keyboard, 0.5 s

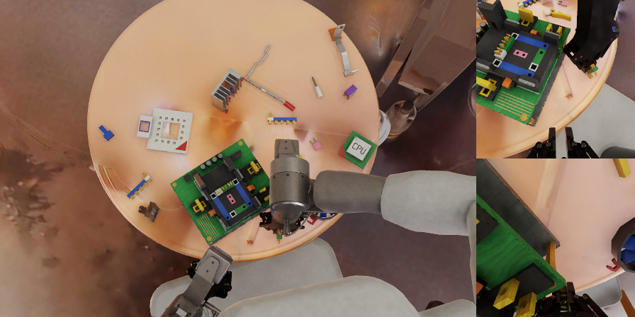R 86 1281 150, -2 98 -18, 100 0 -8, 10. L -32 1237 79, 39 71 59, 83 0 -56, 12. Camera 1304, 0 97 23, 100 0 0

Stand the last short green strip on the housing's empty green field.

R> a1 r10 x10 L> x1
